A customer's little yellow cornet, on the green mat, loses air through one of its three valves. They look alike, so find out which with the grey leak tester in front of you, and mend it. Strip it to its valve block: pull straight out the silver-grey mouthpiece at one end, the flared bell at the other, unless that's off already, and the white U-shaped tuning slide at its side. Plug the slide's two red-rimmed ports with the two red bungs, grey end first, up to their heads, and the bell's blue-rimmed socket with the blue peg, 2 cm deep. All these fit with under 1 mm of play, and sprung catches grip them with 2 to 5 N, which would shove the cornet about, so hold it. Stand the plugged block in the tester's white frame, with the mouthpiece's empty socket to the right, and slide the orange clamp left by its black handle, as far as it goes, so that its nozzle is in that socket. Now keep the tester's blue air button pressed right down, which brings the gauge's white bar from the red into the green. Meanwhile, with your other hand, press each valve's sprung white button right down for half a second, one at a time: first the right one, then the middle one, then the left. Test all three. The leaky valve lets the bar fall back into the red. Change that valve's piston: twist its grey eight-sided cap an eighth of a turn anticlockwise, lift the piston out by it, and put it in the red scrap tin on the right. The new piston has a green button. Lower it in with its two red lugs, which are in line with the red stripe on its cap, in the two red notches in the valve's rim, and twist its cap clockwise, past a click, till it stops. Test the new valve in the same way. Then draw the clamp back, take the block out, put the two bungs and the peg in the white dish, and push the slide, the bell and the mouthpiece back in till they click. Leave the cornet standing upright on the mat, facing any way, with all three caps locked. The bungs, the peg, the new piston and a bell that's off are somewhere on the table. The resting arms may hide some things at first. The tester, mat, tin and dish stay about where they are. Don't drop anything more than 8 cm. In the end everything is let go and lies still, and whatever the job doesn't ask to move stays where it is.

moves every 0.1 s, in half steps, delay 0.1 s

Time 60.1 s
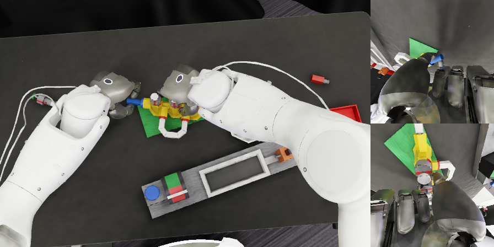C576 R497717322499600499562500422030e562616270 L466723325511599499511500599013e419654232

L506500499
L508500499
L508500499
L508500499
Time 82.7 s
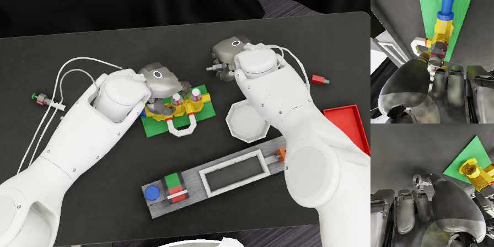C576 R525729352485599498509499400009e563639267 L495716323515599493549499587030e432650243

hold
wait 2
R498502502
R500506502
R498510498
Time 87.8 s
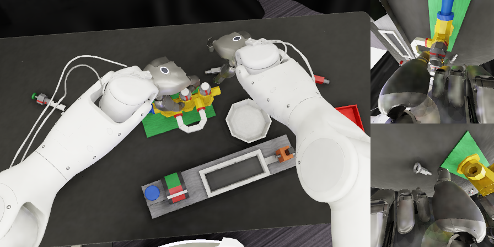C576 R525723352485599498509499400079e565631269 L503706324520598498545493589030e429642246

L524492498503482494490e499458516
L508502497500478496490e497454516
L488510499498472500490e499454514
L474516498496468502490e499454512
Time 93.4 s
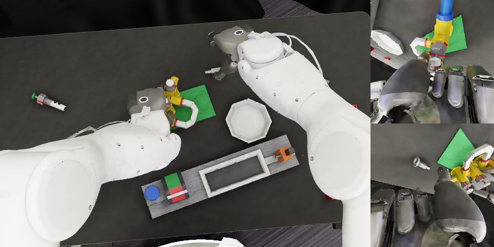C576 R525715352485599498509499400080e568624270 L488716318513599510448498586030e458606257

R496500498e500498500
R483498490502500504500e498492500
R466498481503502508500e498484502
R454498470505506510500e496478502
R449496459505508512500e496472500
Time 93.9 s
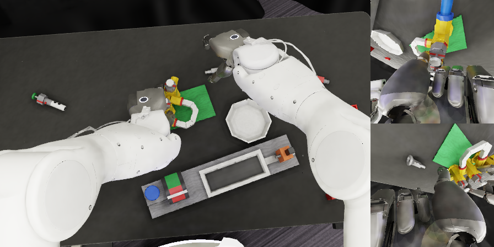C576 R518715348479598501507502400080e568620270 L488716318513599510448498586029e458606257

R450496451503510512500e494468499
R455496442503512514500e494466499
R464494433501516512500e496464498
R476494430499520510500e496462496
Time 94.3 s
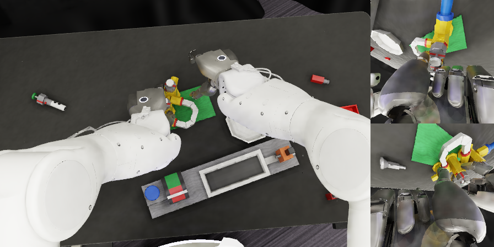C576 R510714337471596505498504400080e567614270 L488716318513599510448498586029e458606257

R488494429497520510500e494464495
R500494430497520508500e496466496
R506494436498520504500e496470496
R511496445496516502500e496476496
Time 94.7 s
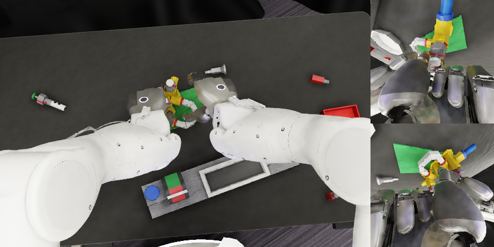C576 R508713319466594508480501402080e566606269 L488716318513599510448498586029e458606257

R512498459496512502500e498482496
R508498477498508500500e498490498
R503500490e498496500
hold
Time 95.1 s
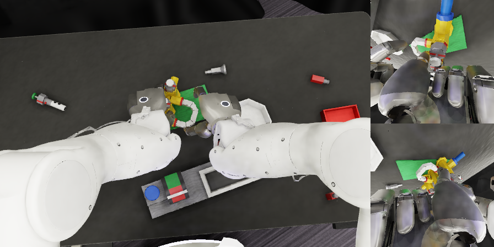C576 R510712313466594509474500403080e565604268 L488716318513599510448498586029e458606257

hold
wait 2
R492520505e493522505
R475560512e479560510
R471566508e475566508
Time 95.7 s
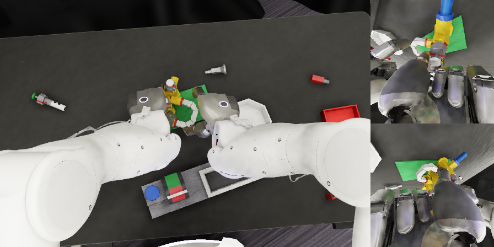C576 R508718315466594509474500404080e564607269 L488716318513599510448498586029e458606257

R486532499e488530503
R498506498
hold
hold
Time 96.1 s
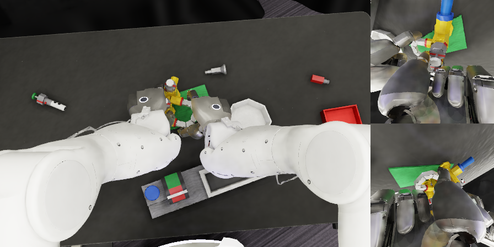C576 R506723315466594509474500403080e562613269 L488716318513599510448498586029e458606257

hold
R500500500500498500460
R500500500500498500460
R498500500500500500460
R500500500500500500460
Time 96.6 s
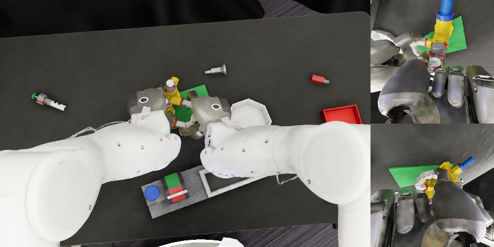C576 R506723315466594509474500403071e562613269 L488716318513599510449499586029e458606257

R500500500500500500460
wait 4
R506500499
R510500497
R512500497
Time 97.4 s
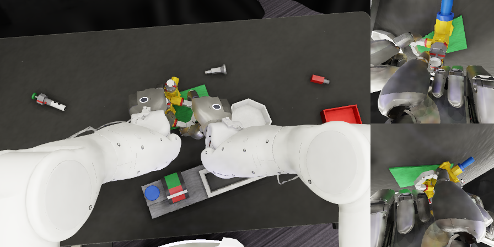C576 R507722315466594509474500403071e562613269 L488716318514599510449499586029e458606257

R510500497
R508500497
R508500499
R508500499
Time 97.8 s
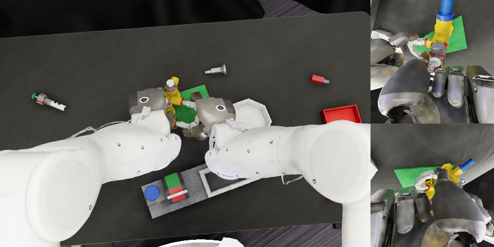C576 R509722314466594509474500403071e563613269 L488716318513599510449498586029e458606257

R508500497
R506500499
R506500501
R506498499
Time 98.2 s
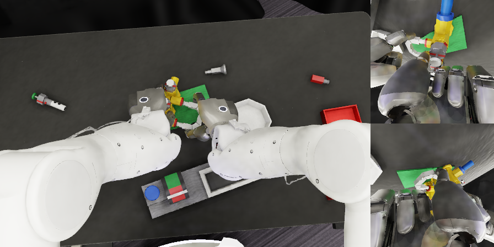C576 R510723314466594508474500403071e564612269 L488716318513599510449498586029e458606257

R508498499
R508500501
R508500501
R508498499
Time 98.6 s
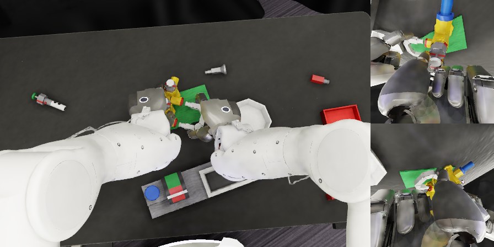C576 R512723313466594508474500403071e565612269 L488716318513599510449498586029e458606257

R506498499
hold
hold
hold
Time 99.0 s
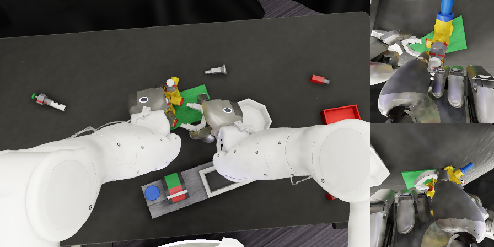C576 R513723313466594509474500403071e566610269 L488716318513599510449498586029e458606257

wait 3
R500470500
R500440500
R502462502
R502492502
hold
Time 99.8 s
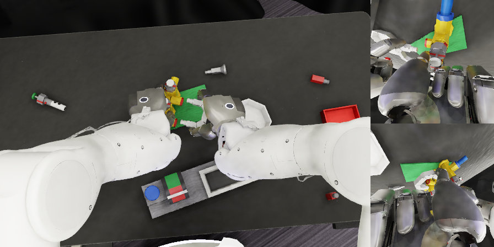C576 R513715313466594509475500403071e568606268 L488716318513599510449498586029e458606257

hold
R499502508500498502490e506506501
R502504528501496506490e520518502
R511506555503494508490e534532503
R532512575503492508490e548544502
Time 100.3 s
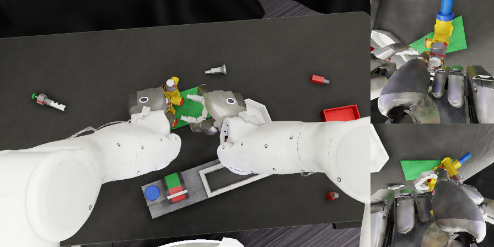C576 R513715318463592509477500403071e571608269 L488716318513599510449498586029e458606257

R559518585503492508490e560554497
R595526587504494504490e567560492
R630532578502496498490e568560484
R653538562498498496490e566556480
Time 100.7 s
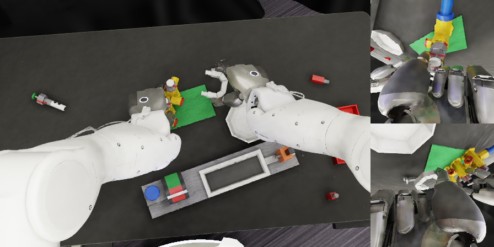C576 R533721339459591509484503401071e585621267 L488716318513599510449498586029e458606257

R663538540497500494490e558550475
R655534520495502492490e550540474
R626526507495502492490e538530479
R574516499496502496490e521518486
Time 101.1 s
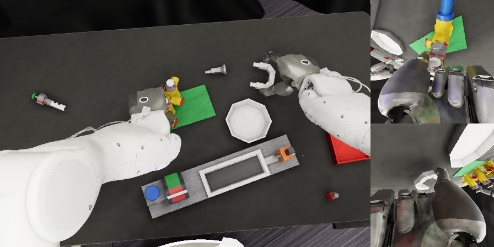C576 R566728345465593506483500401071e596630263 L488716318513599510449498586029e458606257

R524506498e508506495
hold
hold
hold
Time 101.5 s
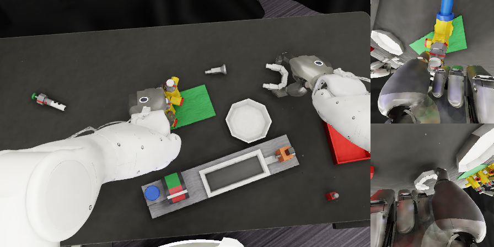C576 R569728344465593506483500402071e598632261 L488716318513599510449498586029e458606257

hold
R500504500
R500506500
R500508500
R500508500
R500508500
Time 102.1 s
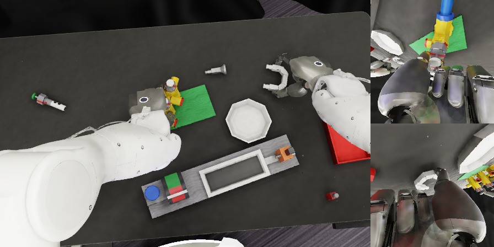C576 R570730344465593506483500402071e597633261 L488716318513599510449498586029e458606257

R500506500
R500504500
R500504500
R498504500
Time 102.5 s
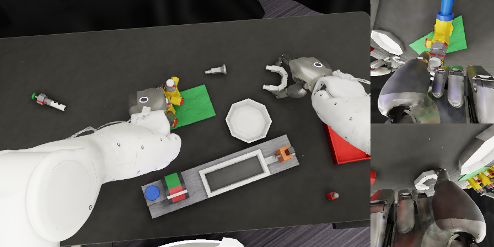C576 R570731344465593506483500402071e597634261 L488716318513599510449498586029e458606257

R498504502
R500504502
hold
R500500500
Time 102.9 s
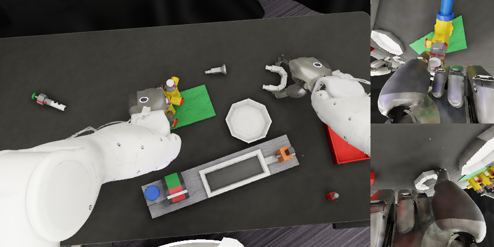C576 R570731345465593506483500401071e596635261 L488716318513599510449498586029e458606257

hold
R500500498
hold
hold
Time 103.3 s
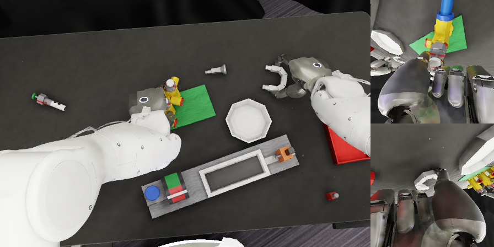C576 R570731345465593506483500402071e596635261 L488716318513599510449498586029e458606257

R500500500500500500515
R500500500500500500515
R500500500500500500512
hold
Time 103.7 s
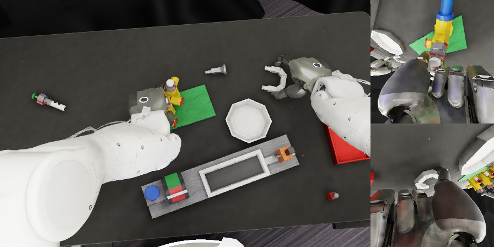C576 R569731345465593506483500402080e597634261 L488716318513599510449498586029e458606257

hold
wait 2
R500480500
R500460500
R504452502500500500460
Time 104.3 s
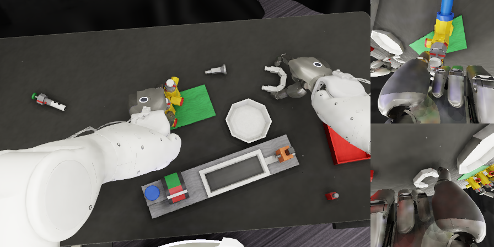C576 R569727344465593506483500401080e598631261 L488716318513599510449498586029e458606257

R502454502500500500460
R502474502500500500471
R502494500500500500486
hold
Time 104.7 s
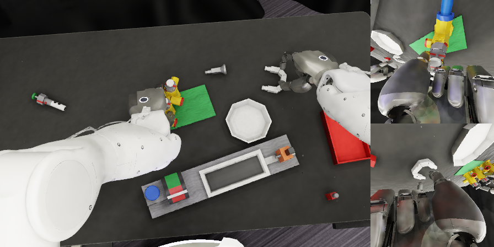C576 R570722344465593505483499401025e601625261 L488716318513599510449498586029e458606257

hold
hold
R500468502
R500438502
R502460502
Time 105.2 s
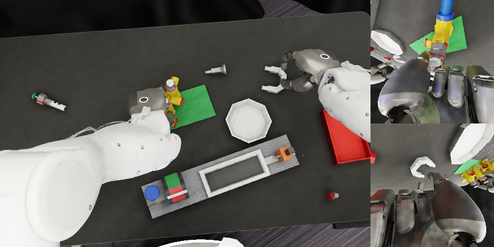C576 R569715344465593506483499401025e602622260 L488716318513599510449498586029e458606257

R502492500
hold
hold
R508518497495500490500e489502507
R531554493481502464500e458506522
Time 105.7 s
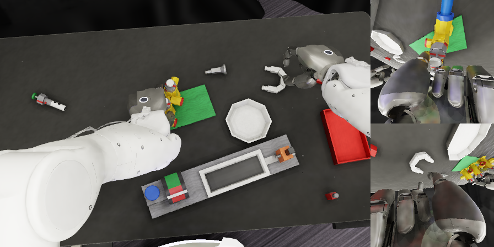C576 R571716344468595504483499402025e599620261 L488716318513599510449498586029e458606257

R557574493472502435500e422510537
R572554504475500414500e398512541
R568510522486500408500e393512533
R547474532497498421500e408512520
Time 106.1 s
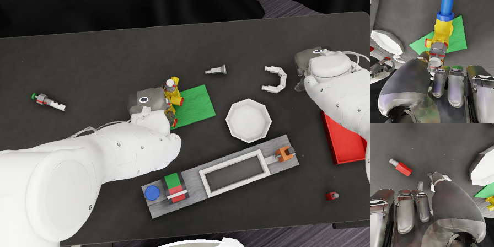C576 R586726346528595487477494403025e585622267 L488716318513599510449498586029e458606257

R522468526502498452500e441508511
R505486512501500484500e478504504
R500498502
hold
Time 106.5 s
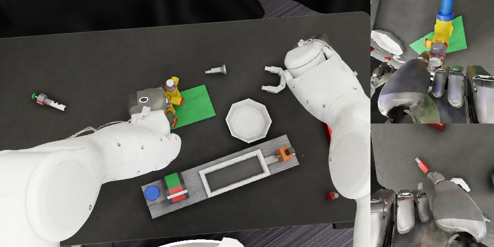C576 R589722349548587488477499403025e575624269 L488716318513599510449498586029e458606257

hold
hold
R514518495e504514498
R543550486e515540493
R550554480e519544492
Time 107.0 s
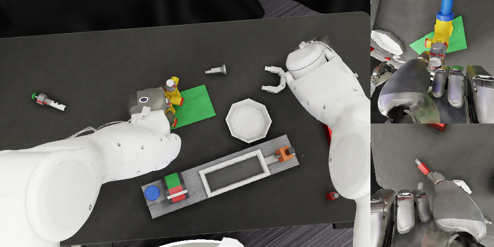C576 R594727348547587488477500403025e576626269 L488716318513599510449498586029e458606257

R525526490e510522495
R504504500
hold
hold
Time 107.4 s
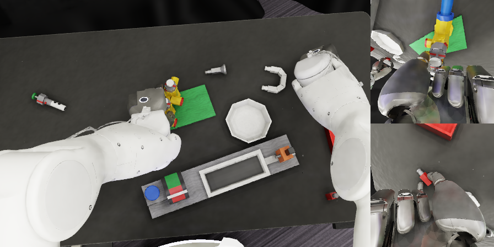C576 R597731346547587488477499403025e578630268 L488716318513599510449498586029e458606257

hold
R500502498
R500504498
R500504500
R500504500
R500504500
R500504502
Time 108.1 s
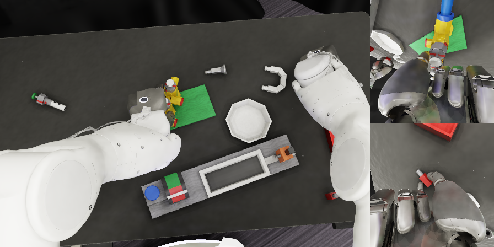C576 R597731346547587488477499403025e578631268 L488716318513599510449498586029e458606257

R498506500
R498506498
R500504500
R500500500
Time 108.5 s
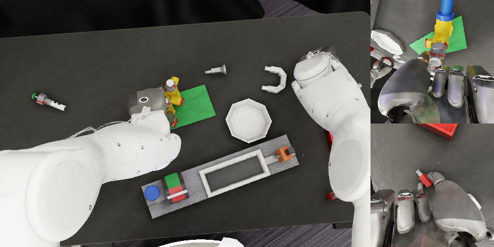C576 R597732347548587488477500403025e577632268 L488716318513599510449498586029e458606257

R500500500
hold
hold
hold
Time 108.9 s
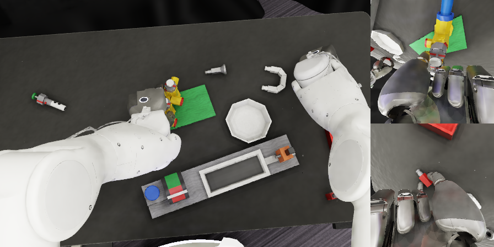C576 R597732346547587488477499403025e577632268 L488716318513599510449498586029e458606257

hold
R500498500
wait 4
R500500500500500500475
R500500500500500500475
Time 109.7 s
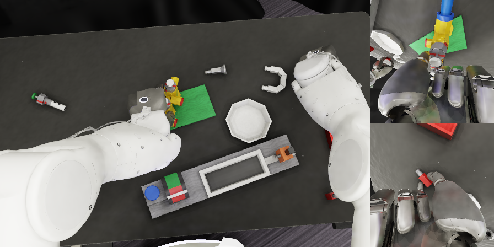C576 R597732346547587488477499403013e578631268 L488716318513599510449498586029e458606257

R500500500500500500490
R500500500500500500490
R500500500500500500490
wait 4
R500470500
R500440500
R502458504
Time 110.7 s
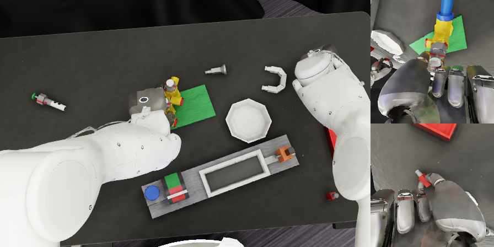C576 R597725346547587488477499403013e578627268 L488716318513599510449498586029e458606257

R502490502
hold
hold
R500500502e502500500
R497502506502494502490e504502498
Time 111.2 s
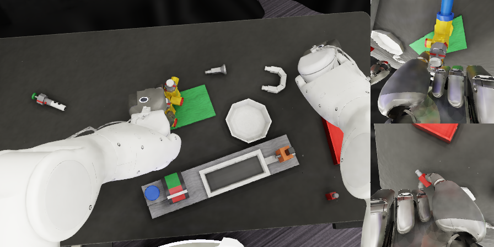C576 R597724347547587488477499403013e579624268 L488716318513599510449498586029e458606257

R493506511504488504490e510504497
R490508517506482505490e514510495
R488508519507478507490e518510496
R486506521507474509490e525512494
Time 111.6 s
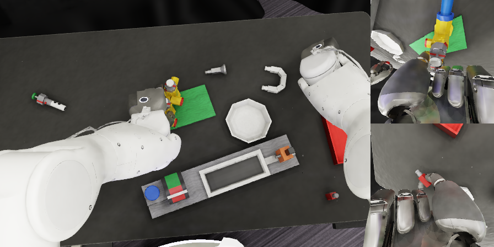C576 R595726350545589498490503401013e582625268 L488716318513599510449498586029e458606257

R484506523509468509490e527514492
R486504521509466509490e529516491
R488502517507462507490e531518489
R491502511508460505490e533518487
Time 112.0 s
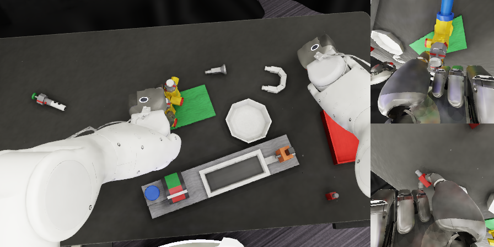C576 R591726354537591515518509402013e588628266 L488716318513599510449498586029e458606257

R493500505508458505490e533518485
R500498500508458503490e536516483
R507498493506458499490e536516483
R513500485505458494490e534514481
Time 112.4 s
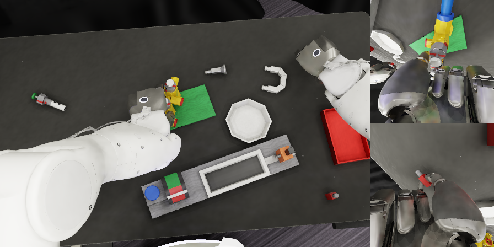C576 R590726354528591531549515414013e596632262 L488716318513599510449498586029e458606257

R522502478503458494490e532514481
R529502472501460492490e532512481
R533504471501462488490e530510481
R537504469501466488490e528510480
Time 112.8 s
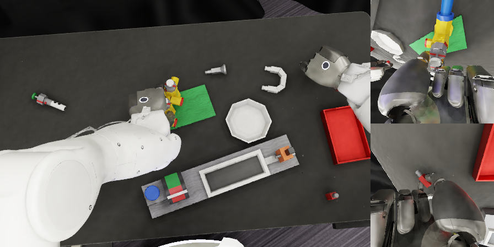C576 R596727348523588541575511435013e602635258 L488716318513599510449498586029e458606257

R539506465499470490490e526508482
R541506467497472490490e522508484
R539504471497476488490e517506485
R532504475497482490490e515502487
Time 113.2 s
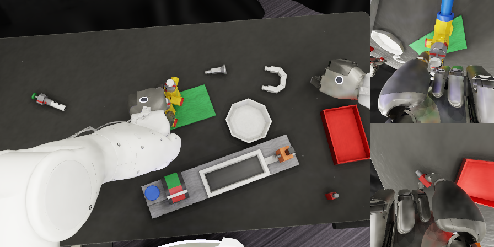C576 R604728341521587544588503452013e607636255 L488716318513599510449498586029e458606257

R524504482497488494490e511502491
R515502491498494496490e507502495
R504500496e504498498
hold
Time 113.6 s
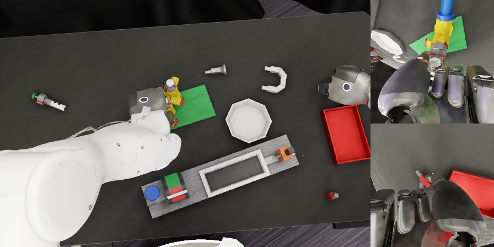C576 R607729338521587544591499458013e609637253 L488716318513599510449498586029e458606257

hold
hold
hold
R502506502e496508502
R502520502e486522503
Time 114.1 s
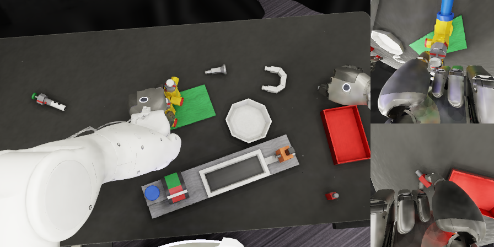C576 R608729339522587544590499457013e608637253 L488716318513599510449498586029e458606257

R498524500e484524503
R498512498e492510501
hold
hold
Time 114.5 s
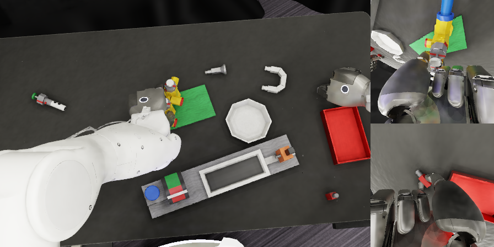C576 R608732338522587544590499457013e606640254 L488716318513599510449498586029e458606257

hold
hold
R500500500500500500515
R500500500500500500515
R500500500500500500510
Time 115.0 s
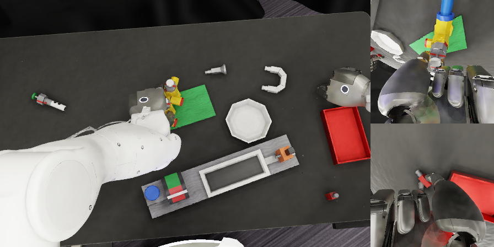C576 R608732338522587544591499458021e606640254 L488716318513599510449498586029e458606257

hold
hold
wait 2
R500480500
R500460500
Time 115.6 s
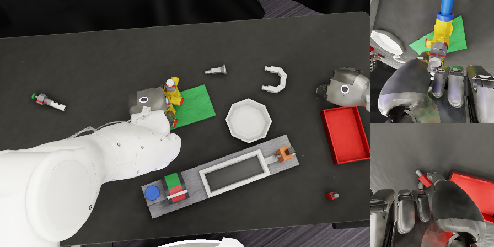C576 R607730338521587544591499458023e608638253 L488716318513599510449498586029e458606257

R504452502500500500535
R502454500500500500535
R504476500500500500516e506468503
R504496500e495484508
